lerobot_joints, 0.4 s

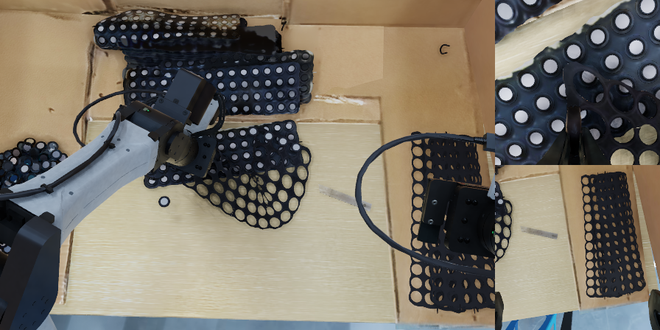R joints -13 77 99 -83 -7 -12, 280 -273 307, 48 1 -88, 2 -100 0, 98. L joints -18 108 74 -39 -2 -7, 389 106 50, 29 -5 -96, -19 -98 0, 8. Camera 81 -47 836, 36 6 -93, 18 -98 0
{"right_j1.pos": -13.0, "right_j2.pos": 77.4, "right_j3.pos": 99.0, "right_j4.pos": -83.5, "right_j5.pos": -6.8, "right_j6.pos": -12.3, "right_grip.pos": 100, "left_j1.pos": -18.5, "left_j2.pos": 107.6, "left_j3.pos": 74.1, "left_j4.pos": -39.5, "left_j5.pos": -2.5, "left_j6.pos": -7.2, "left_grip.pos": 9}

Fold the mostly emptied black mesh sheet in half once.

{"right_j1.pos": -13.0, "right_j2.pos": 77.4, "right_j3.pos": 99.0, "right_j4.pos": -83.5, "right_j5.pos": -6.8, "right_j6.pos": -12.3, "right_grip.pos": 100, "left_j1.pos": -29.7, "left_j2.pos": 104.9, "left_j3.pos": 86.2, "left_j4.pos": -54.9, "left_j5.pos": -10.1, "left_j6.pos": -16.5, "left_grip.pos": 0}
